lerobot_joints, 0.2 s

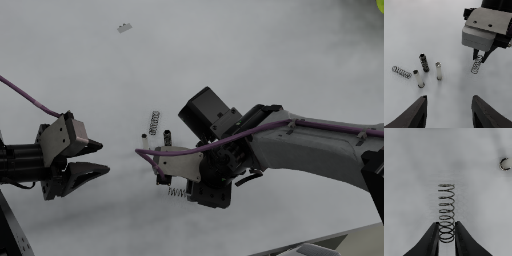R joints 31 114 73 -32 -14 -37, 340 20 51, 12 36 -93, 94 -34 -1, 14. L joints 13 126 92 -71 63 106, 398 167 138, 9 -89 -44, -100 -10 1, 40. Camera 10 106 815, 51 -13 -85, -24 -97 0
{"right_j1.pos": 30.5, "right_j2.pos": 113.8, "right_j3.pos": 72.9, "right_j4.pos": -32.1, "right_j5.pos": -14.4, "right_j6.pos": -36.8, "right_grip.pos": 15, "left_j1.pos": 12.9, "left_j2.pos": 125.6, "left_j3.pos": 92.5, "left_j4.pos": -71.5, "left_j5.pos": 63.0, "left_j6.pos": 105.8, "left_grip.pos": 45}

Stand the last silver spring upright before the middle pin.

{"right_j1.pos": 26.6, "right_j2.pos": 109.1, "right_j3.pos": 67.2, "right_j4.pos": -22.9, "right_j5.pos": -26.3, "right_j6.pos": -46.0, "right_grip.pos": 0, "left_j1.pos": 12.9, "left_j2.pos": 125.6, "left_j3.pos": 92.5, "left_j4.pos": -71.5, "left_j5.pos": 63.0, "left_j6.pos": 105.8, "left_grip.pos": 45}
